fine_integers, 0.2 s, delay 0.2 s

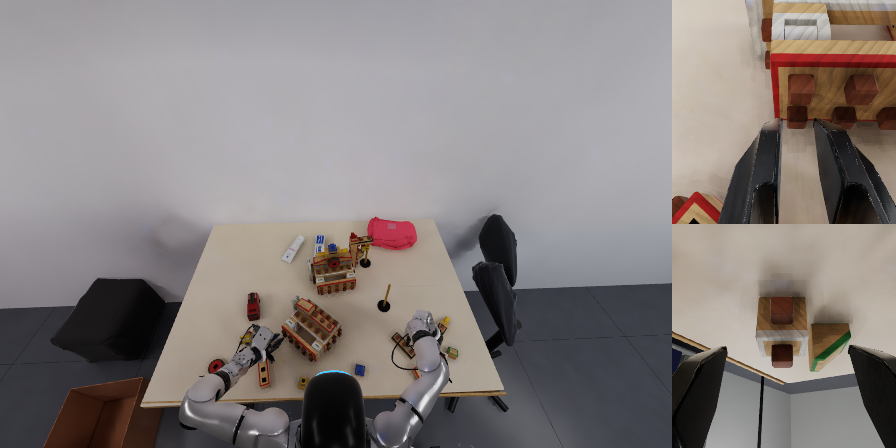R 269 -358 50, -26 -43 -87, 88 -48 -2, 67. L 296 193 55, 69 -53 -49, -61 -80 0, 17. Camera -61 -8 1004, 70 1 -72, 2 -100 1
26889,-35813,5004,24184,14482,-6637,6744,29628,19338,5506,23372,-7897,13614,1734

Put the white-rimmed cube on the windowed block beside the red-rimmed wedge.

26777,-36392,4541,24042,14482,-6685,6854,29631,19336,5507,23359,-7880,13610,1740
